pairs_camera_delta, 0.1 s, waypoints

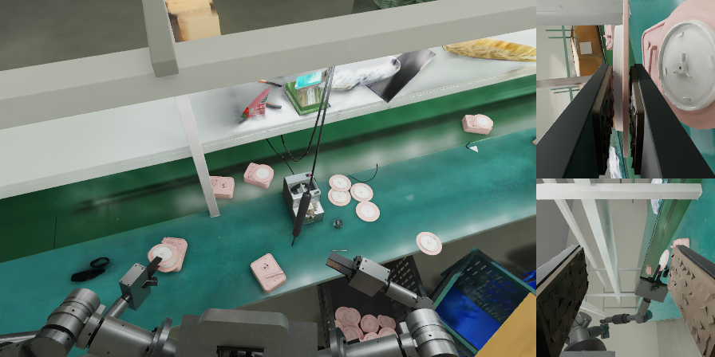R 206 262 1023, -88 -40 27, -1 58 82, 44. L -412 310 1186, 36 -54 76, -12 78 61, 7. Camera 1263, 0 -57 -82

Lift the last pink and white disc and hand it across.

R: position x=+129 y=-10 z=+101 rotation rx=-2.0 ry=+13.1 rz=+9.3 grip=+1 | L: position x=+1 y=+1 z=+1 rotation rx=-0.1 ry=-0.1 rz=+0.2 grip=-1
